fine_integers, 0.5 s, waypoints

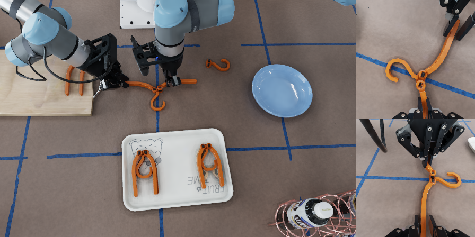R 357 -109 20, 0 57 -82, 100 0 0, 23. L 368 34 30, 0 1 -100, -95 -31 0, 10. Camera 857 -12 814, -41 8 -91, 7 100 6
35747,-10914,1984,-18709,-18734,-5884,2325,36811,3380,3013,-25393,18387,34,1036

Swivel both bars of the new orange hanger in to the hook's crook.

35804,-10876,1976,-18714,-18829,-5893,2373,36891,3469,1427,-25403,18395,-5,0
